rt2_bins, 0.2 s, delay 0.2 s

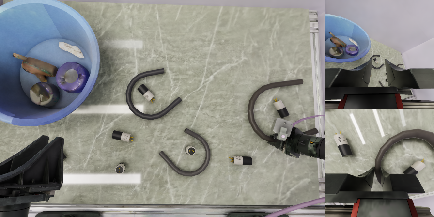R 275 -352 30, 17 55 -82, 94 -34 -4, 20. L 278 226 328, 99 -8 -14, 1 -84 55, 43. Camera 307 29 701, 10 -3 -99, 2 -100 3

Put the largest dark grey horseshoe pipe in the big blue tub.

0 121 167 142 128 128 153 255 131 124 124 133 133 123 129
